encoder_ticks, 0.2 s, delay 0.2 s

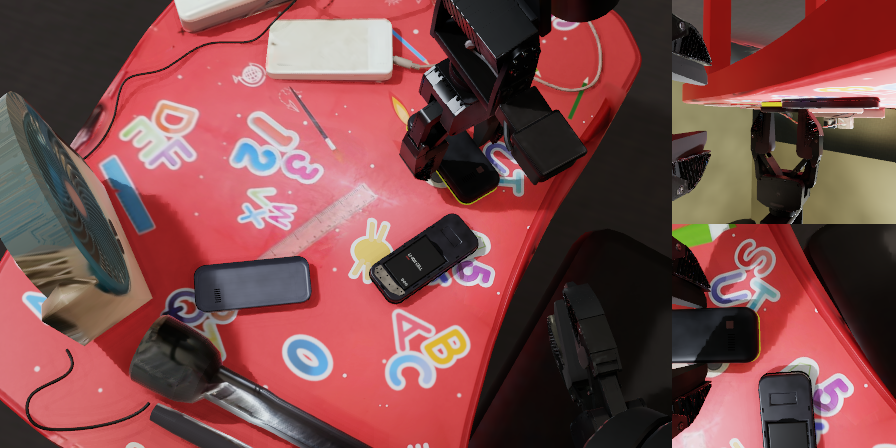R joints -18 -44 58 -104 58 -9 74, 277 -163 13, 0 0 -100, 46 89 0, 51. L joints 20 7 -49 -49 86 -14 -63, 105 -76 15, 71 -71 -1, 0 0 100, 42. Camera 126 324 985, 20 -33 -92, -85 -52 0
1839,1550,2709,860,2703,1942,2886,51,2272,2130,1487,1488,3030,1889,1334,42

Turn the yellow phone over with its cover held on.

1933,1512,2712,763,2744,2039,2886,46,2272,2130,1487,1488,3030,1889,1334,41
